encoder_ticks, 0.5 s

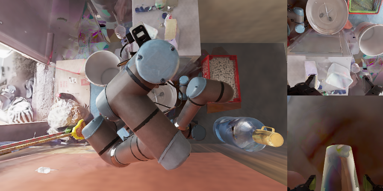R joints 79 -55 138 -164 -114 -6, 347 -270 58, -22 -38 -90, -1 92 -39, 87. L joints 42 -102 43 -50 -70 -43, 364 155 904, 46 0 -89, 1 100 1, 88. Camera 133 177 1396, 14 0 -99, 0 -100 0
2945,1424,3621,182,747,1978,87,2526,892,2536,1478,1251,1554,88

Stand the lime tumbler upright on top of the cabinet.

2938,1453,3618,153,745,1971,87,2526,892,2536,1478,1251,1554,88
